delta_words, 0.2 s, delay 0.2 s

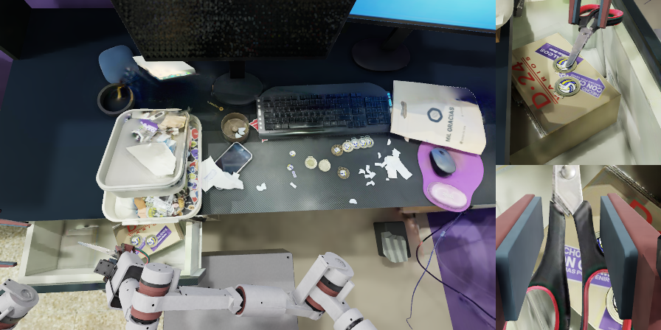R -323 667 -73, -56 80 22, 38 1 93, 26. L -500 586 -40, 91 39 -12, -13 1 -99, 78. Camera 704, 3 97 25, 100 -3 0

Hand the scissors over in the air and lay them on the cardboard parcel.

R right 0 tipaway 0 close 17 L right 45 down 31 near 3 cw 6 tipleft 10 close 1
